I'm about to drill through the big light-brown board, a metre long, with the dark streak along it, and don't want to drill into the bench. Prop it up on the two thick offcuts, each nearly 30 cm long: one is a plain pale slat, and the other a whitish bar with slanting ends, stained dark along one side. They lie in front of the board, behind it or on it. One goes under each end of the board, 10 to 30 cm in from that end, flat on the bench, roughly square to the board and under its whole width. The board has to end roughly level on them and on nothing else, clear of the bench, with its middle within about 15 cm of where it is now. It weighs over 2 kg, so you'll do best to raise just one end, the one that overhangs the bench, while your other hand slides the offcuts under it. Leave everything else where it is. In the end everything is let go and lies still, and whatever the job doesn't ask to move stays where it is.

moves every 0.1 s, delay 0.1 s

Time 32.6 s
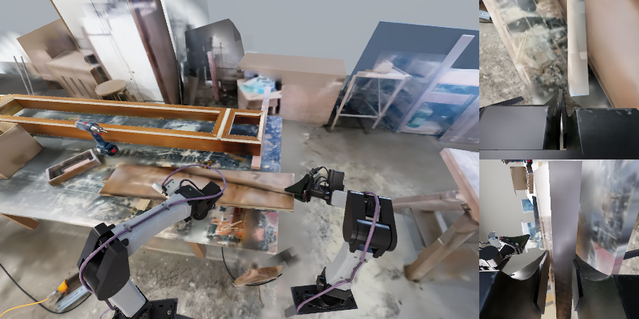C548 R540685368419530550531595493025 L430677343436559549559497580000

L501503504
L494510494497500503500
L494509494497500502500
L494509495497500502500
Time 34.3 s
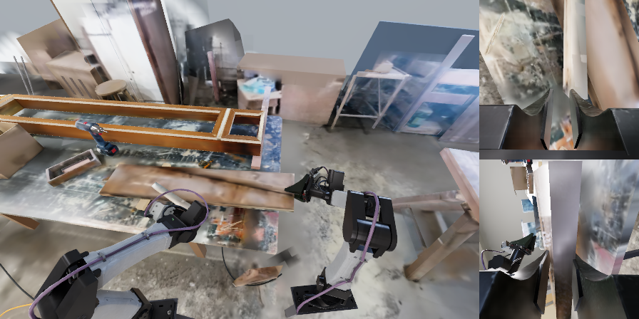C548 R540685368419530550531595493025 L427684341448552568546450573023

L505491511530494479521
L505489510530495478514
L505486510531495477521
L505483510531495477513
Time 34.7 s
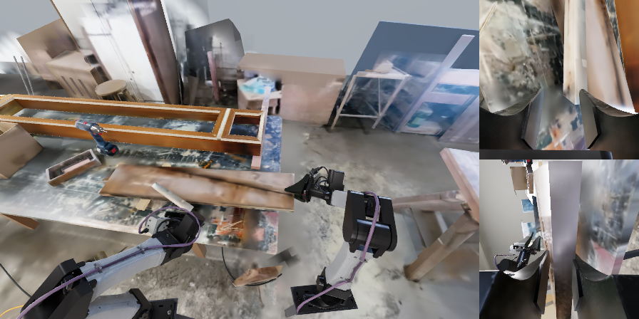C548 R540685368419530550531595493025 L426687341450544575536432564046

L507483511531495476513
L508484510531496476506
L508486510530496476500
L509490509528497477500
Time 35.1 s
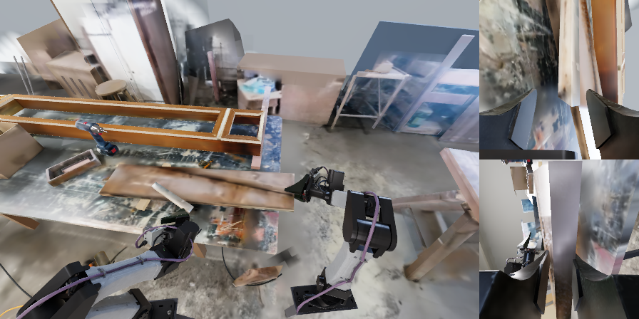C548 R540685368419530550531595493025 L425688341454532583520413545064

L508493508524498480500
L508493506521499482500
L507489506518500485500
L506489505513500488500
